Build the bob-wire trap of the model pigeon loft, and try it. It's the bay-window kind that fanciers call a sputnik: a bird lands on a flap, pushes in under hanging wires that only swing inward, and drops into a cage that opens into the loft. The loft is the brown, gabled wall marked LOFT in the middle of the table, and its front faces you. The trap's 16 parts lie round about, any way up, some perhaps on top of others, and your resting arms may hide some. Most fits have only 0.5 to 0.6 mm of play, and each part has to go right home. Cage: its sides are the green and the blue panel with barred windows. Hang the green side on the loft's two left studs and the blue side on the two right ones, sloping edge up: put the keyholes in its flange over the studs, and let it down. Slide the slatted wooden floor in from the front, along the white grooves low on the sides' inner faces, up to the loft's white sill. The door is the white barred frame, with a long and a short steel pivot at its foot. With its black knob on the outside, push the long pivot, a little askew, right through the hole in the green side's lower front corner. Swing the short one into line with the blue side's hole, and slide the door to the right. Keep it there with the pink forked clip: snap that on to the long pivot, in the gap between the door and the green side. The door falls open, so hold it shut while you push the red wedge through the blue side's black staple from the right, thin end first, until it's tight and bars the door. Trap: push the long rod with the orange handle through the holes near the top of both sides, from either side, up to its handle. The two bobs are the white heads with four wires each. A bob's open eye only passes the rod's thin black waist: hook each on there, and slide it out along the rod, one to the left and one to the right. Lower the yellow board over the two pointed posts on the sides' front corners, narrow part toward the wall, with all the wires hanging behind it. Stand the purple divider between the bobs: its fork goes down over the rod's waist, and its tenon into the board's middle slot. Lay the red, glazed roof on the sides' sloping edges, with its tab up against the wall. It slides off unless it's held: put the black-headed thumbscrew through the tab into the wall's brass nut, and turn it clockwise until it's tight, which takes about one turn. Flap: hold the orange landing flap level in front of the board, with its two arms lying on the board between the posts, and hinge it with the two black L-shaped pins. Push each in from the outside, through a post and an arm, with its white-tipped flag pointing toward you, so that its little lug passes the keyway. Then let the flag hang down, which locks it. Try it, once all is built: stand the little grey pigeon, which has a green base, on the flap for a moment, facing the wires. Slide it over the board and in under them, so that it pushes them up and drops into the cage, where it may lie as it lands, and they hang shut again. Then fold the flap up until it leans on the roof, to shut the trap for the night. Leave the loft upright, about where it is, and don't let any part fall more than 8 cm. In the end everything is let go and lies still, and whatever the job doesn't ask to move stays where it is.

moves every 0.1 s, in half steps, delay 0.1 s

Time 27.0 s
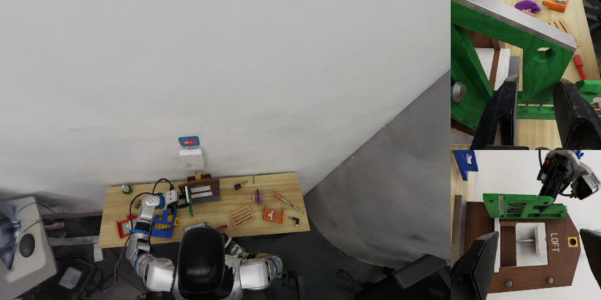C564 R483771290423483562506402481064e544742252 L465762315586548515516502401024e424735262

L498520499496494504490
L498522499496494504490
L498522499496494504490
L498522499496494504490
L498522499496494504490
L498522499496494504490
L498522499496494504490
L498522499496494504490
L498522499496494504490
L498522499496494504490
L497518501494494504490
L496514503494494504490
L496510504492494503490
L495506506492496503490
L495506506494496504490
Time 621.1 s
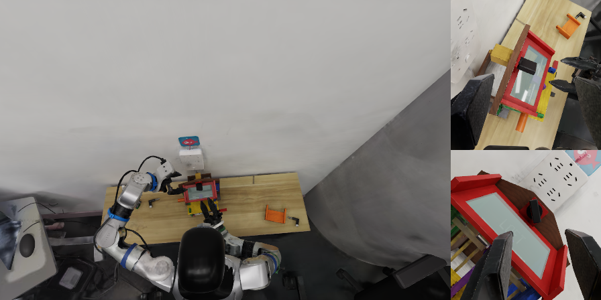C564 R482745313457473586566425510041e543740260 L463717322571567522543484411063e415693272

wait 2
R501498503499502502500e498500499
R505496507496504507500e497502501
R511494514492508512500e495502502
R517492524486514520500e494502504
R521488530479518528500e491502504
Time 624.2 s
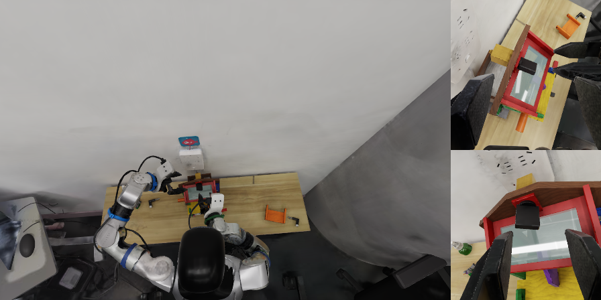C564 R481738316467542585590540515041e533742264 L463717322571567522543484411063e415693272

R495494497
R495496497
R496498498
hold
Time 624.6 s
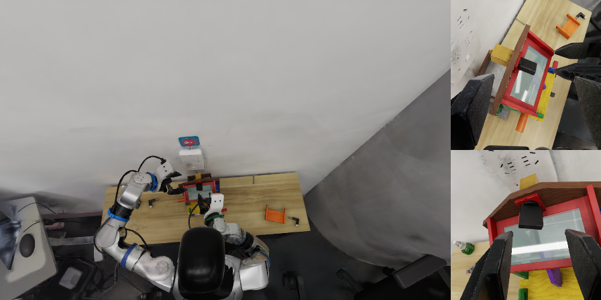C564 R480738315466541584590541516041e533742264 L463717322571567522543484411063e415693272

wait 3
R499502502496500500500e499498506
R497506505488498501500e498496513
R497514510480496504500e497492519
R495518511472492506500e496490521
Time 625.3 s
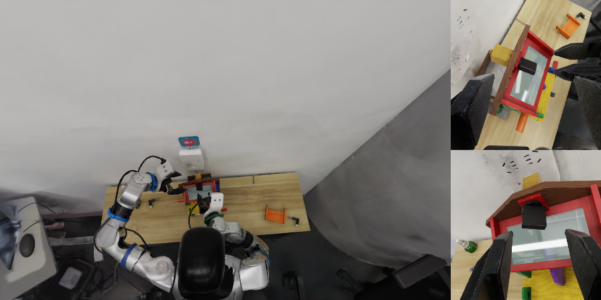C564 R480738316463546581588545515041e533741266 L463717322571567522543484411063e415693272

R493514510470490507500e496488525
R494508508471490508500e496488522
R496506503479492505500e496492516
R500504500487496503500e499496506
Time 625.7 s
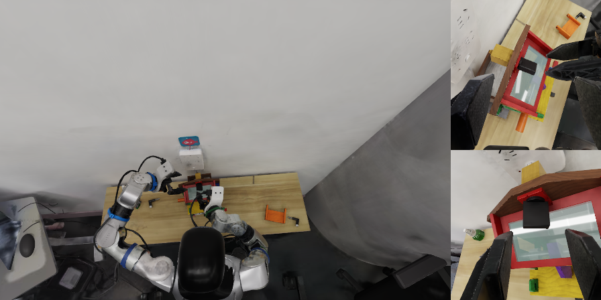C564 R478739317457555572585551513041e532740269 L463717322571567522543484411063e415693272

R500504500
hold
hold
hold
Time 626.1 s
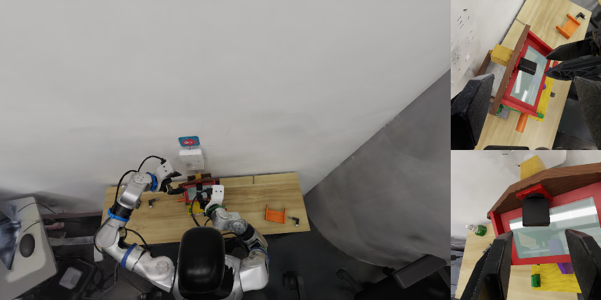C564 R478740317456556570585551512041e532740269 L463717322571567522543484411063e415693272

hold
hold
R496504507
R490510515501500503500
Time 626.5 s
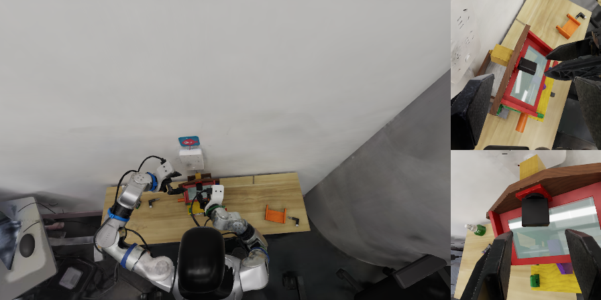C564 R478740317456557570585551512041e532740270 L463717322571567522543484411063e415693272

R487512518
R489512517
R490510515
R495506511
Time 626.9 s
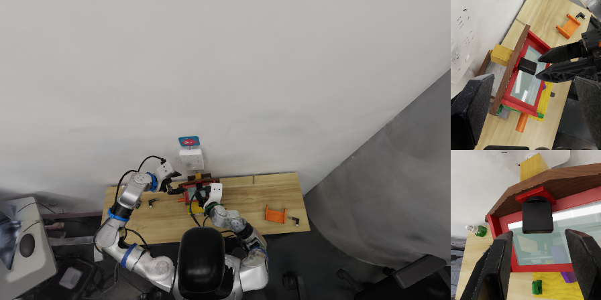C564 R476742320455556569584552513041e531740270 L463717322571567522543484411063e415693272

R495506511
R493506510501500503500
R491508513
R493506510
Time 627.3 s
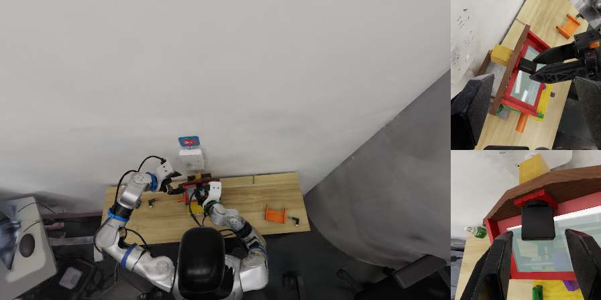C564 R475744322454556569584553512041e531739270 L463717322571567522543484411063e415693272

R495502506502500501495
R496498503502500501495
R497498501503500499492
R499498502503500499492
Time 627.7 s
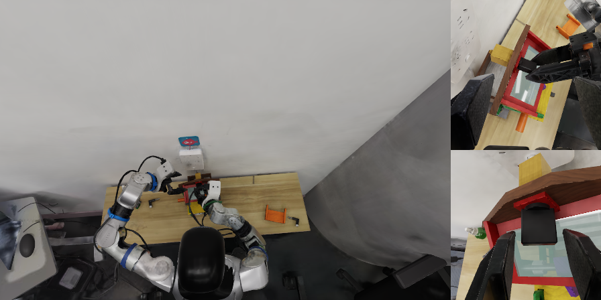C564 R475744322454556569584553512033e530739271 L463717322571567522543484411063e415693272

R499498502503500499492
R500498500502500501492
R500498500502502501492
R500498500502500501492
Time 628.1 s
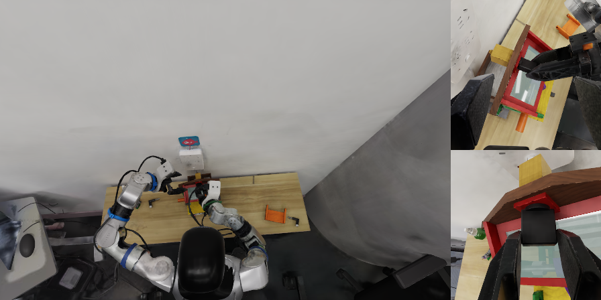C564 R475744322455556570584553513026e530739271 L463717322571567522543484411063e415693272

R500498500500500500495
R500498500499500502495
R500498500499500502506
hold
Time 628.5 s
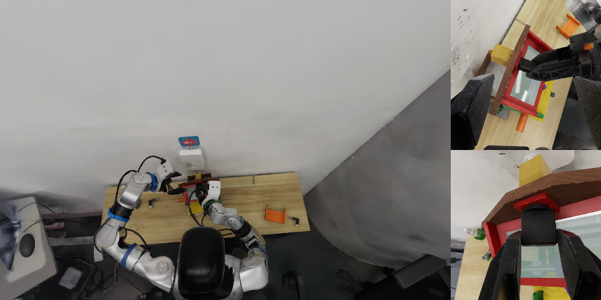C564 R475744322455556570584553513026e530740270 L463717322571567522543484411063e415693272

hold
hold
R500498500499500515500
R500498500496500530500
R497496501494500548500
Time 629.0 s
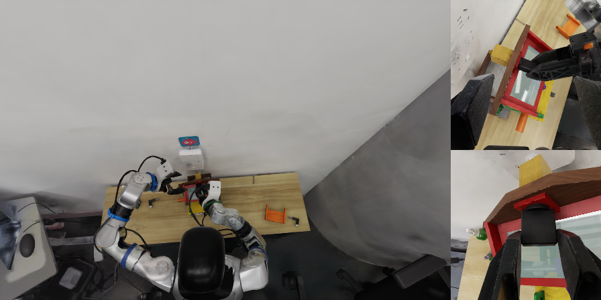C564 R475744322449551569578562512027e531741267 L463717322571567522543484411063e415693272

R497496501491500558500
R497496501489500553500
R498496499492500543500
R498498499494500526500
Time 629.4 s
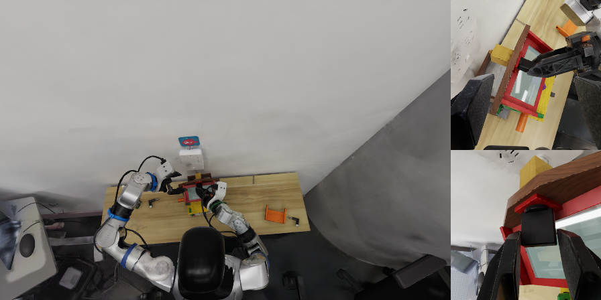C564 R474743322437539567559580509027e533743263 L463717322571567522543484411063e415693272

R498500499496500513500
hold
hold
hold
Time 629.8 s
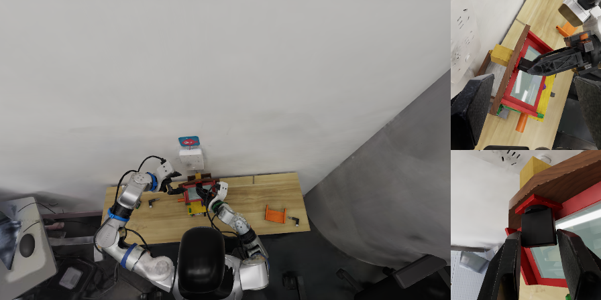C564 R474743322435536567555583508027e533743261 L463717322571567522543484411063e415693272

R498502499499500502514
R498502499499500502512
R499504497498498499507
R499506497
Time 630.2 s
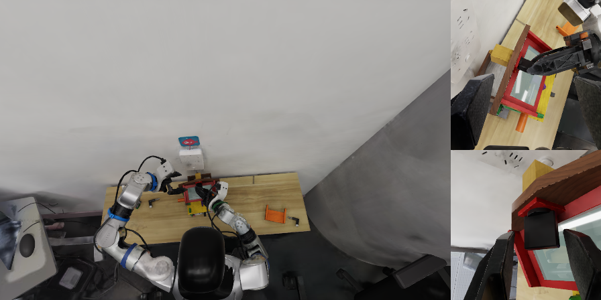C564 R474743323435535567553584508038e533743261 L463717322571567522543484411063e415693272

R499506497
hold
R508498493
R513496487
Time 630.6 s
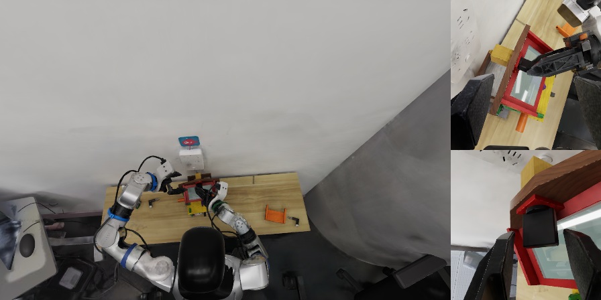C564 R474743322435536567554584508038e533744261 L463717322571567522543484411063e415693272

R512490484
R511492487
R510492489
R511494487
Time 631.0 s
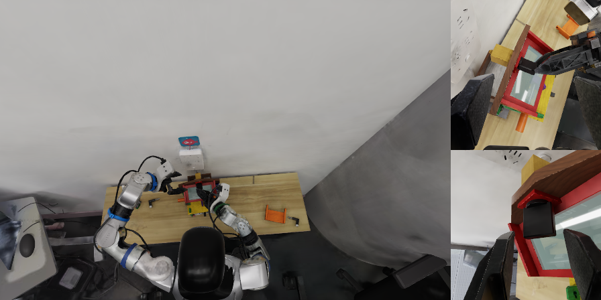C564 R476742320435536567554584508038e535744259 L463717322571567522543484411063e415693272

R511492487
R511494487e496506485
R508496493e493506487
R504498497
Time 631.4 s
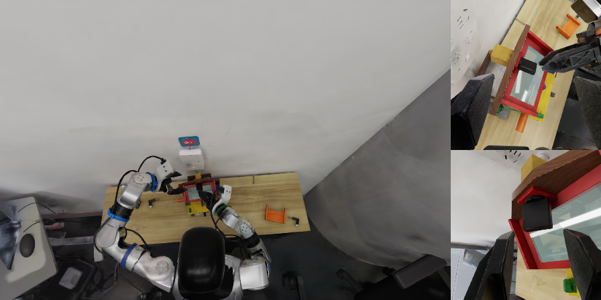C564 R478741318434536566554584508038e535744258 L463717322571567522543484411063e415693272

hold
hold
hold
hold
R521488502513504495512
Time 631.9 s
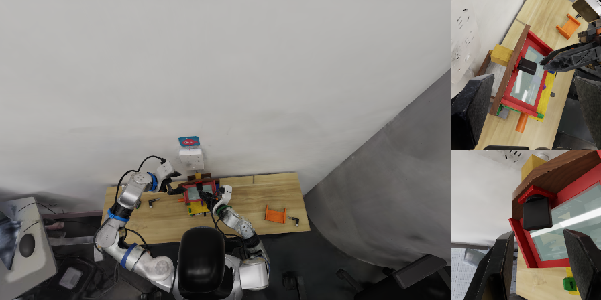C564 R478741318434535567554584508041e536744256 L463717322571567522543484411063e415693272

R542476505525508490512
R584478506539510475507
R615490506546514462500
R631524502533514452500
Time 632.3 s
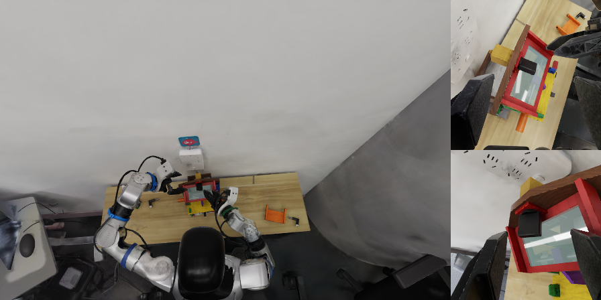C564 R491739319442531576565574519050e542742252 L463717322571567522543484411063e415693272

R627544501520514452500
R627566501504514455500
R629576497496514458500
R631582496488516461500
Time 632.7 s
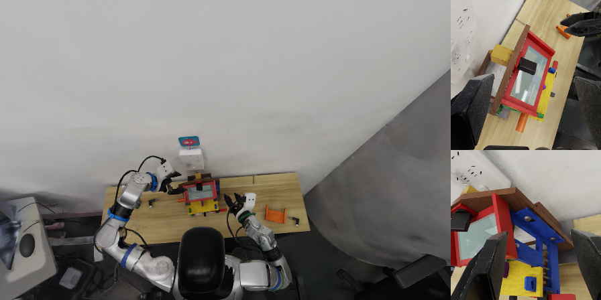C564 R512750317458541581583553517050e553737242 L463717322571567522543484411063e415693272

R631582492485518463500
R634580486483520467500
R640578483485522468500
R643572477486524466500
